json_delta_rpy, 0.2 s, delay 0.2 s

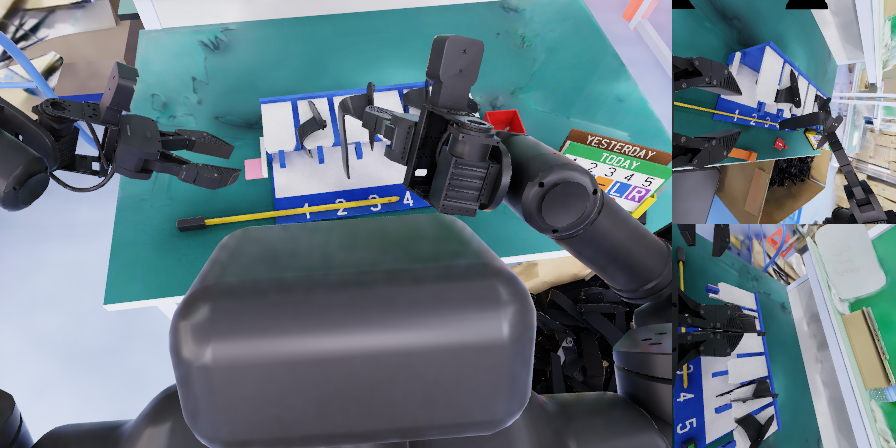R 484 -90 258, 80 27 -54, 11 -94 -32, 3. L 474 145 176, 16 -81 -56, -96 -27 11, 52. Camera 5 4 775, 50 -4 -87, -7 -100 0

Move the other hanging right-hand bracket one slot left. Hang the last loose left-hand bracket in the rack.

{"right": {"position": {"x": -8.2, "y": 0.1, "z": -18.2}, "rotation": {"roll": -2.6, "pitch": 1.8, "yaw": -2.5}, "grip": 0.00}, "left": {"position": {"x": -3.5, "y": 21.5, "z": -16.5}, "rotation": {"roll": 4.6, "pitch": -0.2, "yaw": -2.1}}}
